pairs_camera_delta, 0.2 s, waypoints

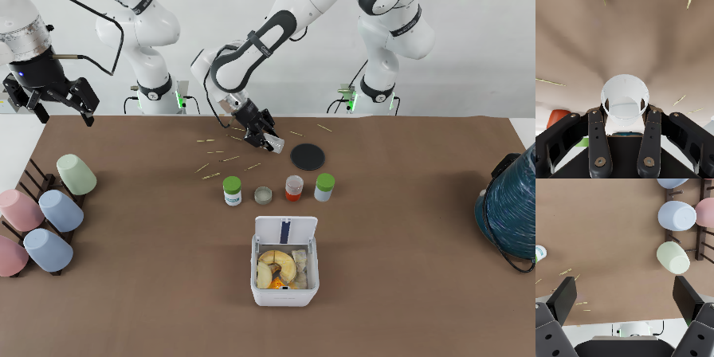R -396 -112 713, -2 60 80, -100 -7 3, 88. L 17 -114 1155, 63 66 42, 40 -73 55, 46. Camera 889, 2 -59 -81

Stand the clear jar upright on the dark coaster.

L: position x=+5 y=-15 z=-25 rotation rx=+5.5 ry=-5.9 rz=+6.2 grip=-40
